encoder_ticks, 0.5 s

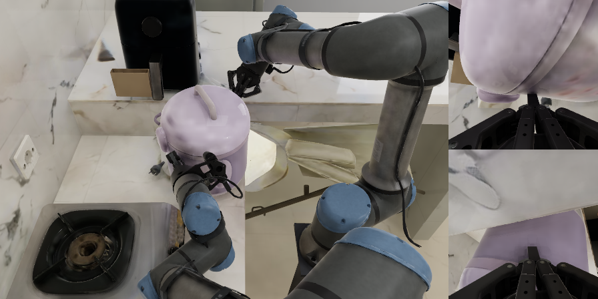R joints -151 -100 -106 -75 131 50, 268 -710 30, 50 44 -74, -82 50 -25, 0. L joints -136 -133 -90 15 67 81, 420 -461 16, 29 -86 -43, -45 28 -85, 0. Camera 279 197 761, 1 -69 -73, -100 -2 0
329,914,844,1192,3533,2618,0,505,539,1028,2213,2805,2971,0

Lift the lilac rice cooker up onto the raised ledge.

321,944,841,1174,3544,2635,0,506,559,1038,2188,2775,2985,0
